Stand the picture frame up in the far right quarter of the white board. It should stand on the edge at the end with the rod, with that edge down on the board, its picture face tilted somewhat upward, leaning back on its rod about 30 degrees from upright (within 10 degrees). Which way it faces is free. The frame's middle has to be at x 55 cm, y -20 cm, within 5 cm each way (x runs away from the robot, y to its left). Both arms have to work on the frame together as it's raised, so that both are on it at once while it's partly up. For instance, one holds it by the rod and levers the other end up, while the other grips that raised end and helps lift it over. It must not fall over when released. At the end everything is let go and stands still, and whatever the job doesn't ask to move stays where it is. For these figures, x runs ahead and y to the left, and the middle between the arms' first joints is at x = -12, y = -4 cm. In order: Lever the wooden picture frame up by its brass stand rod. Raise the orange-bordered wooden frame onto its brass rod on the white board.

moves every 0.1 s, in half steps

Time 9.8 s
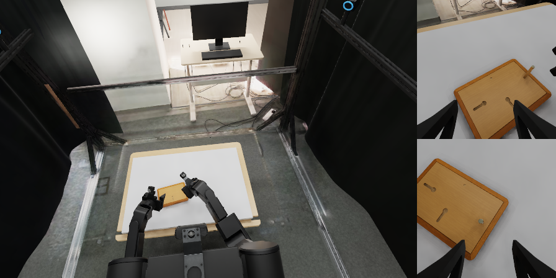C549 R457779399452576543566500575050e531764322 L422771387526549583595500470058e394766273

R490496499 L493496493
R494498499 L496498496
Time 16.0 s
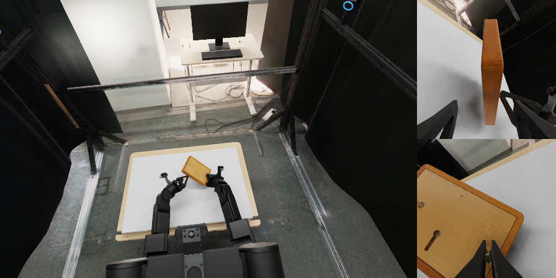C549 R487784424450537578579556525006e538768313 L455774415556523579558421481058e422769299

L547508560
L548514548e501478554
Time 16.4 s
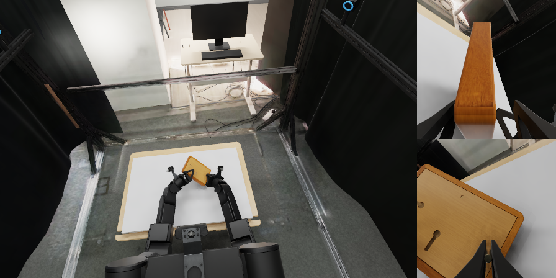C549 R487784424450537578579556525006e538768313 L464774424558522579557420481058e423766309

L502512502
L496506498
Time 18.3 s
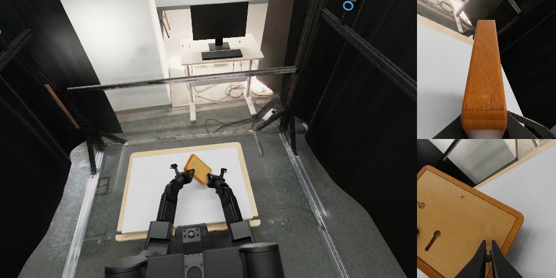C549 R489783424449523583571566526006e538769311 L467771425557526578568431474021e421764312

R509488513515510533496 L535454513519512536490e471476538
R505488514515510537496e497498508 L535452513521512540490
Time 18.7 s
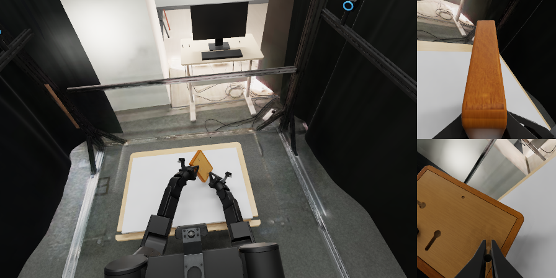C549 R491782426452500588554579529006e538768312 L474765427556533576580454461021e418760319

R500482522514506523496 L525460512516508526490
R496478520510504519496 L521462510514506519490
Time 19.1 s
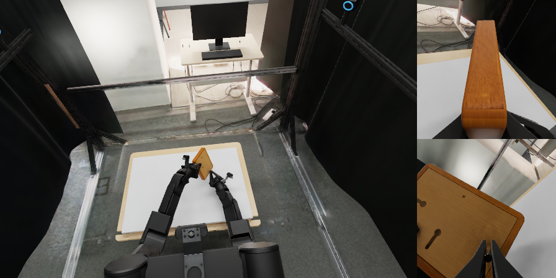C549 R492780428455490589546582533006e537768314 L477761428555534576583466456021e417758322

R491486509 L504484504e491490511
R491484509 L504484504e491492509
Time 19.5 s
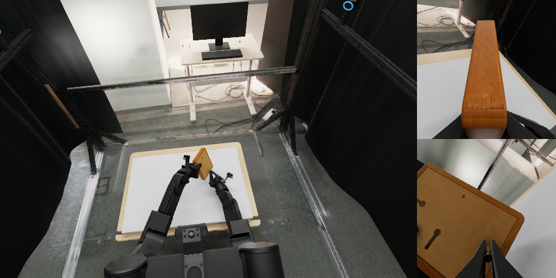C549 R492780428455490589546583532006e537767315 L477761428554535576583468455021e416757323

R491482509 L502484504
R493486507 L504486502
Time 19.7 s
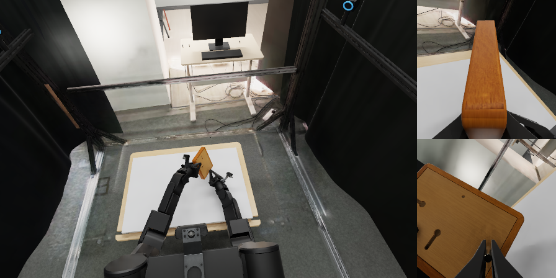C549 R492779429456489589545583533006e537767315 L476760429554534577583468455021e416757323

R496492504 L504492500
R496496502 L506496499
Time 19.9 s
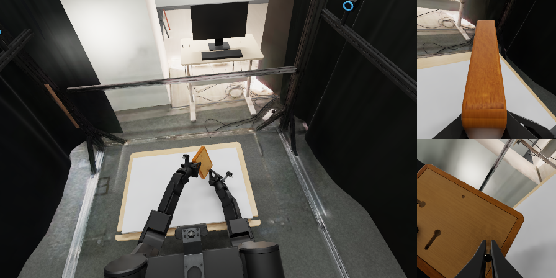C549 R492779429456489589545583533006e537767315 L476759429554534577584468455021e416757323

R496498502 L504498498
R496498500 L504498498
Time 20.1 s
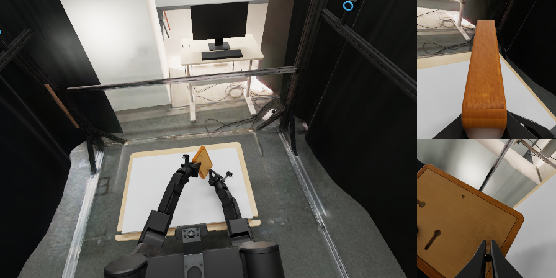C549 R491779429456489589545583533006e536767315 L476759429554534577584468455021e416757323

R496498500
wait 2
R498500500500500500536
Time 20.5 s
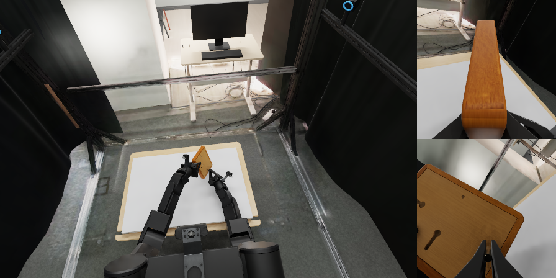C549 R491779429455489589545583533009e536767316 L476759429554534577584468455021e416757323

R498500500500500500536
R500502500500500500527
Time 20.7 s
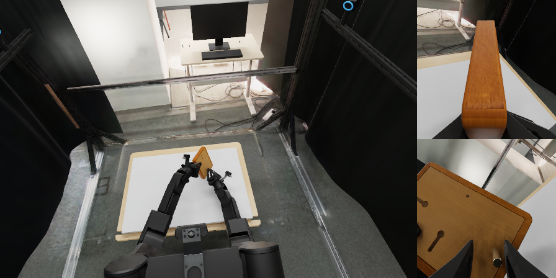C549 R490778429455488589544583534036e535767316 L477759429554534577584469455021e416757323

R508506499500502498508
R512508499
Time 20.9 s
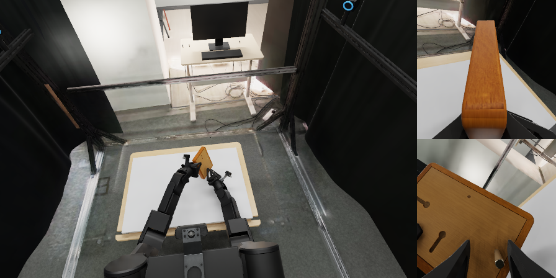C549 R490777429455487588544583534039e535767316 L477759429554534577584469455021e416757323

R508506499
R506508499
R514508479
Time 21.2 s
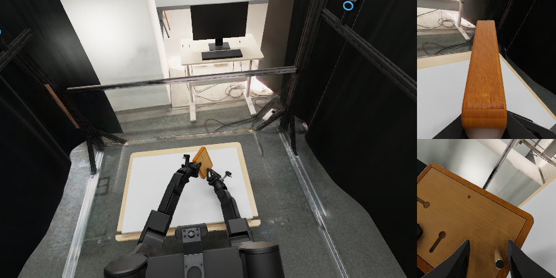C549 R490777429455487589544583534040e535767315 L477759429554534577584469455021e416757323

R526510460
R541506425 L508502503503504506490
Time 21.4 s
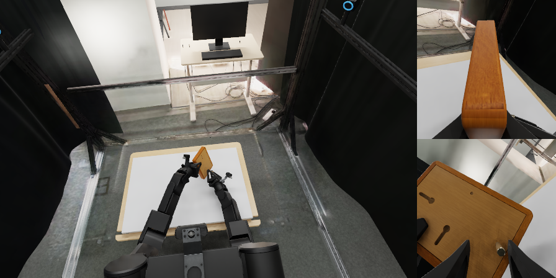C549 R491778425455488588544583534040e537769311 L477759428554534577583469454021e416757323

R557504407 L516504505507506511490
R563486399 L525510514514510519490
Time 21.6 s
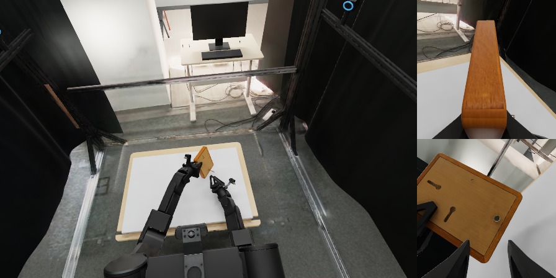C549 R496780415455489589544584533040e539771300 L479759429555532577583475451021e416756325

R561472403 L532516521518514526490
R547464424 L538524521519516530490
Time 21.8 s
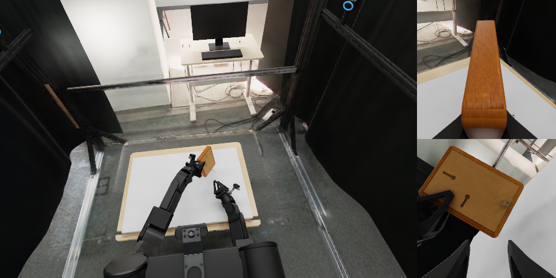C549 R500779408455489589544584533040e541773292 L482759430557531576582483446021e416754327

R537468441e532500437 L540526526521516534490
R523478472e525498468 L542530524521516534490
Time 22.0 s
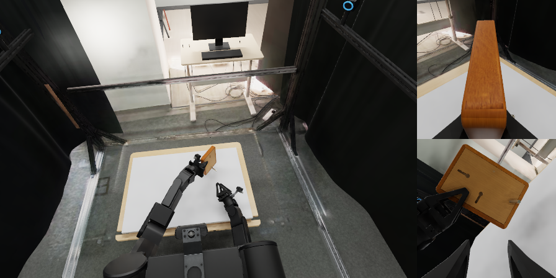C549 R504776403456488589544583533040e543773286 L487761433558530576579502439021e416750332

R511488485 L544530524521516534490
R497498494 L548530522521516532490
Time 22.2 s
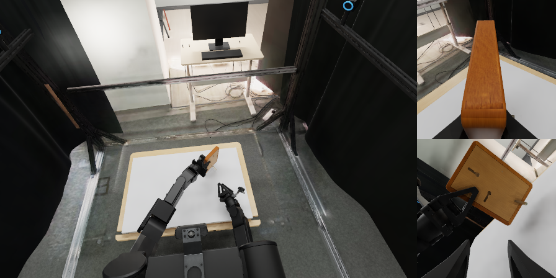C549 R506775402457488589545583533040e545773285 L491763435559530575574517435021e417746336

R495500493 L552532521523518532490
R495500493 L544534520519516530490
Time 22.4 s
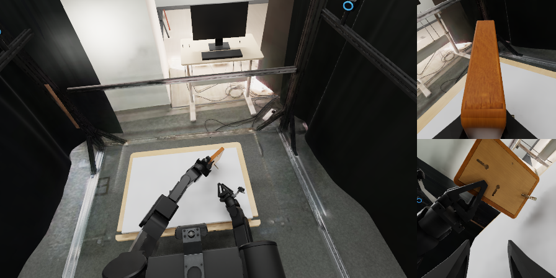C549 R505775402456488589545583533040e545773285 L497765436561529574567530432021e420742340

R495500493 L534538519516512528490
R497500494 L523542516512508521490
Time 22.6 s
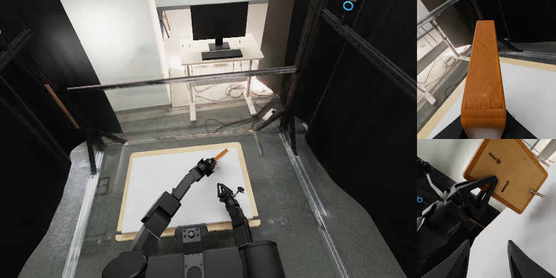C549 R505774402456488589545583534040e545773285 L501767438562530572561540431021e423739343

R498502496 L515546513507504517490
R500502496 L503544510503500510490
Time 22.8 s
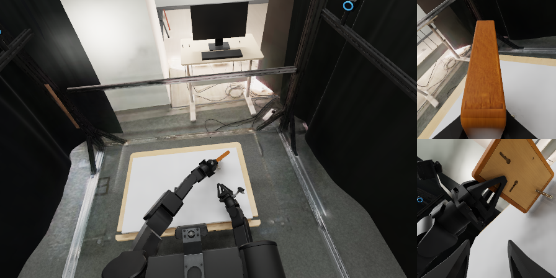C549 R505775402456488589545583534040e545773285 L502771438562530572558544431021e425738345

L497536508e513484511
L495528506e509486511
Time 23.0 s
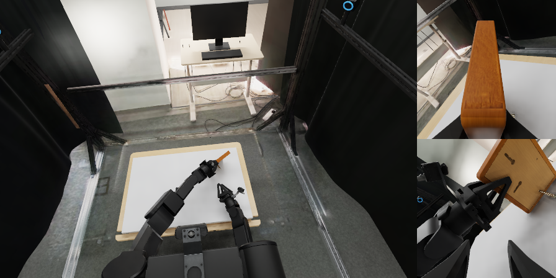C549 R505775401456488589545583533040e545773285 L503773439562529573558545432021e427737346

L494532503497500506490
L490530501495498506490
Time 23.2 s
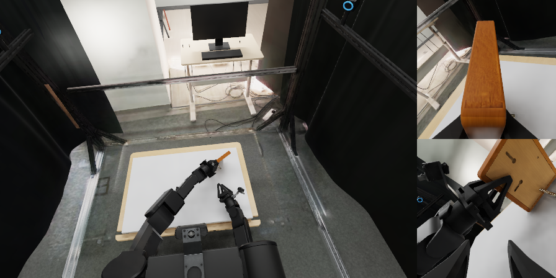C549 R505775401456488589545583533040e545773284 L503773439563528572558545432021e427735346

L488530501495496506490
L488526499
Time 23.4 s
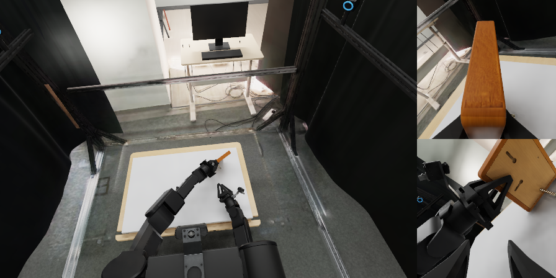C549 R505775401456488589545583533040e545773284 L503773439563528572558545432021e427735347

L490528497496498504490
L490526499496498504490
L488526499496498504490
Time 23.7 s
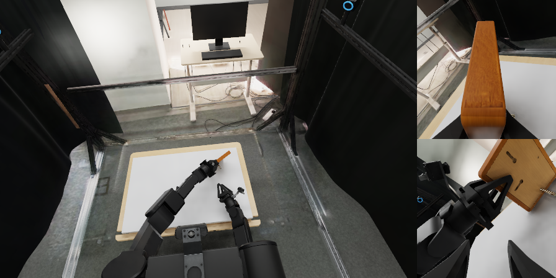C549 R505775401456488589545583533040e545773284 L503773440563528572558546432021e428735347

L488522499496498504490
L490516501
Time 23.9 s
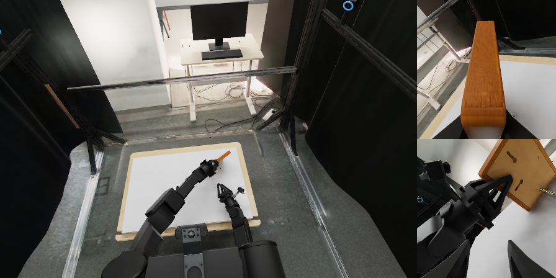C549 R505775401456488589545583533040e545773284 L503773440563529573558546432021e428735347

L492512501
L492512499
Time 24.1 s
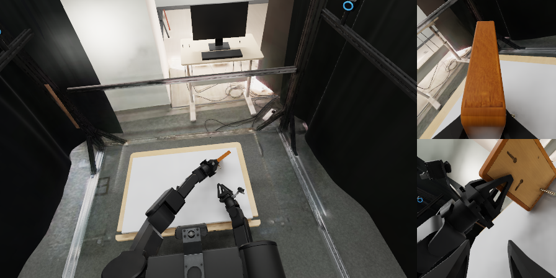C549 R505775401456488589545583533040e545773284 L503773440563529573558546432021e428735347

L492512497
L494512497
L494510497
L494510497
L494510497
L494510499
L494510497
L494510499
L494510497
L494510499
L494508499
L494510499498498502538
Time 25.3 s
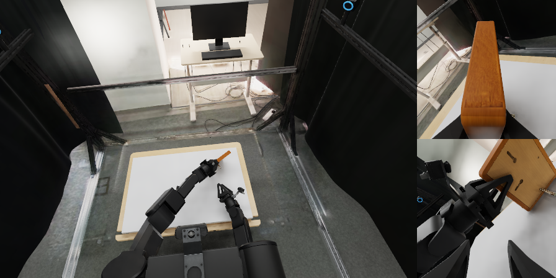C549 R505775401456488589545583533040e545773284 L503773440562529573558546432023e428735347

L494510499498498502538
L498504498500500500532
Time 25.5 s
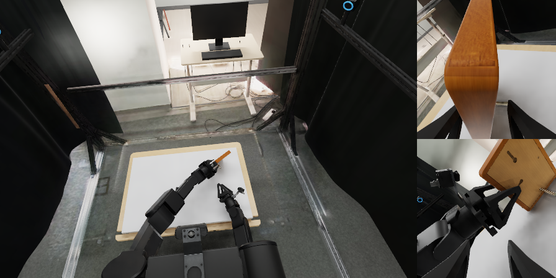C549 R505775401456488589545583533040e545773284 L500779439560534573558545432051e427735346

L514472501507504495512
L524460504507504495500
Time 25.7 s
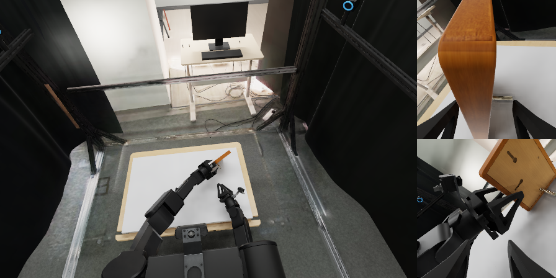C549 R505775401456488589545583533040e545773284 L499780439560534573558545432056e427736346

L520470504504502496500
L516476501504502496500
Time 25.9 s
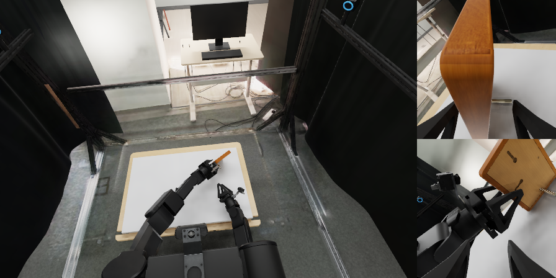C549 R505775401456488589545583533040e545773284 L500779439560533573558545432056e427736346

L503472490
L492468477
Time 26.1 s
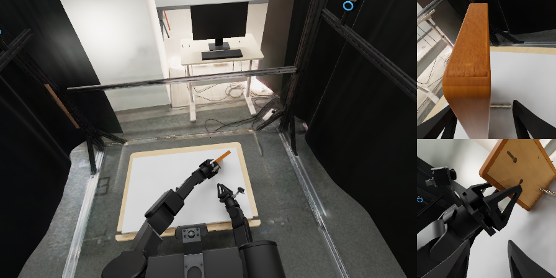C549 R505775401456488589545583533040e545773284 L502774438561532572557546432056e425736346

L466462457
L435480440
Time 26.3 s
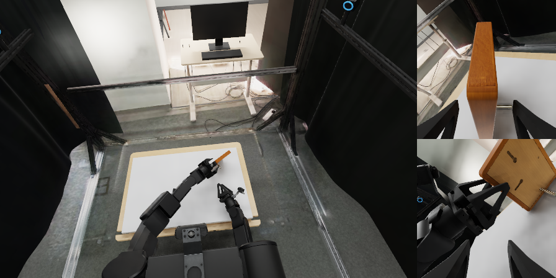C549 R505775401456488589545583533040e545773284 L498771434561532573557547432056e419739343

L430482429
L442466431
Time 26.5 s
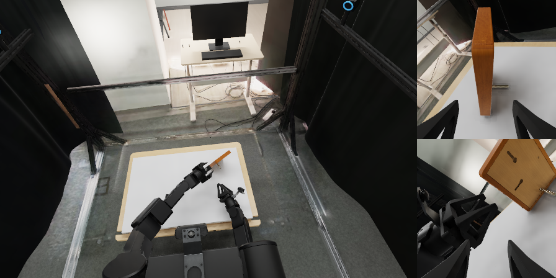C549 R505775401456488589545583533040e545773284 L492772429560533573557546432056e411742338

L465460445505502494500
L472468457504502496500
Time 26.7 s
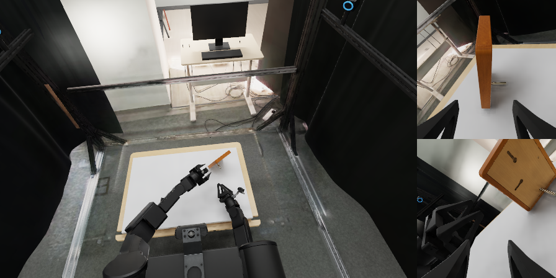C549 R505775401456488589545583533040e545773284 L488768424561531573557547432056e405745334

L482486476
L487496491
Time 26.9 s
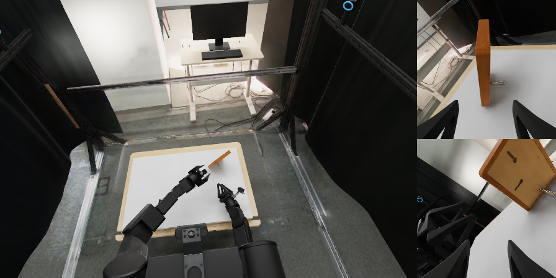C549 R505775401456488589545583533040e545773284 L487766421562530572556547432056e402745332

L492502499
L492504499
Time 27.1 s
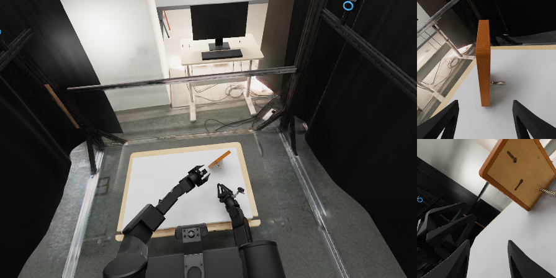C549 R505775401456488589545583533040e545773284 L487765421562530572556547432056e402745332

L492504499
L492504501
L492504501
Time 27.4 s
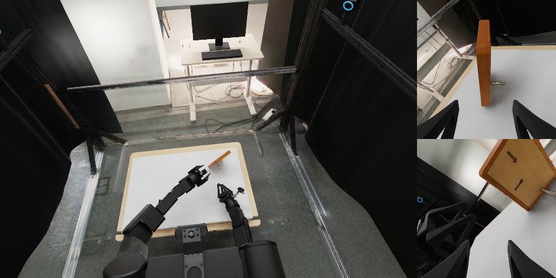C549 R505775401456488589545583533040e545773284 L487766421562530573557547432056e402745332

L494504499
L496502500
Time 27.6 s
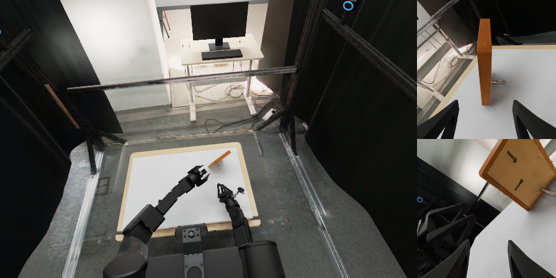C549 R505775401456488589545583533040e545773284 L486766421562530573557546432056e402745331

hold
hold
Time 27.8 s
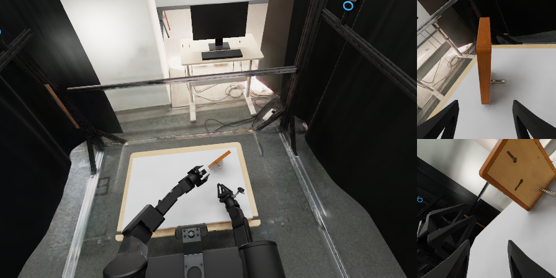C549 R505775401456488589545583533040e545773284 L486766421562530573557546432056e402746331

hold
hold
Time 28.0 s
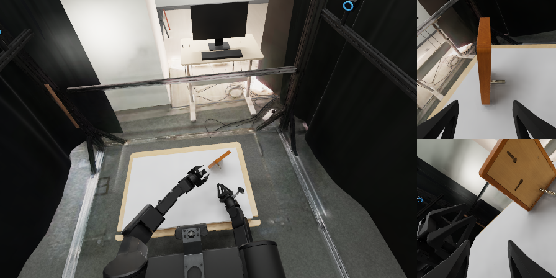C549 R505775401456488589545583533040e545773284 L486766421562530573557546432056e402746331

hold
hold
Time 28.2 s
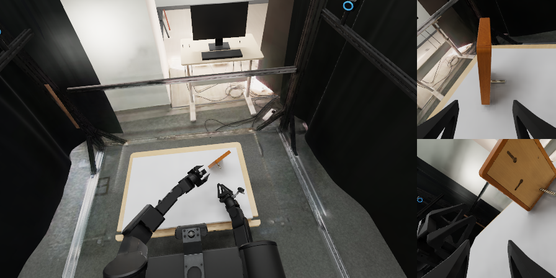C549 R505775401456488589545583533040e545773284 L486766421562530573557546432056e402746331

hold
hold
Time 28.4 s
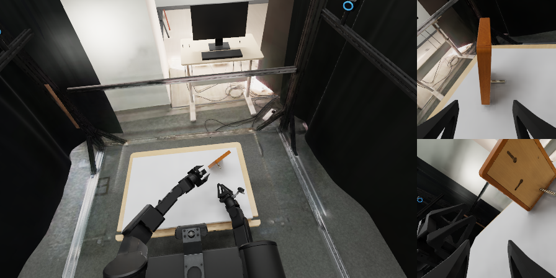C549 R505775401456488589545583533040e545773284 L486766421562530573557546432056e402746331

hold
hold
